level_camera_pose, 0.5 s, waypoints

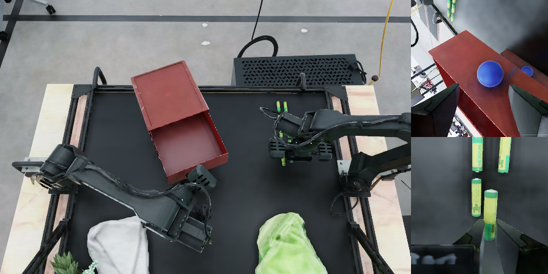R 271 985 380, -11 99 0, 99 11 -1, 9. L -35 827 268, 35 58 74, -64 72 -26, 45. Camera 1037, -1 91 42, 100 1 0
R568746345489599500599511499009 L491707317535558574436572474045

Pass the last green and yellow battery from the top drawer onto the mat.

R569750345495600500600505499000 L491708317533557575436572474046
